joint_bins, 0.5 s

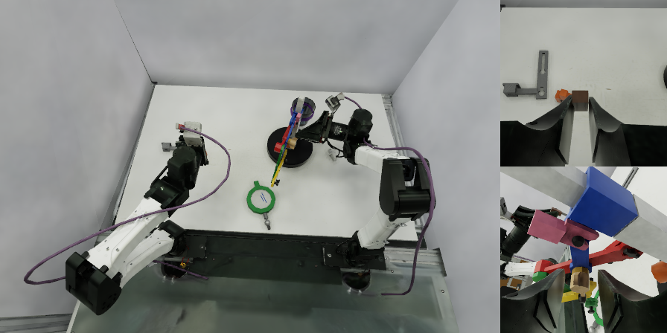R joints 6 101 53 42 -70 53, 361 -99 209, 25 97 -4, 49 -16 -85, 38. L joints -28 44 31 -2 -27 -7, 293 235 222, 98 1 -22, 1 -100 1, 15. Camera -159 42 930, 47 3 -88, 6 -100 0

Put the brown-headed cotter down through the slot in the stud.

134 132 133 128 134 129 103 128 128 128 128 128 128 0
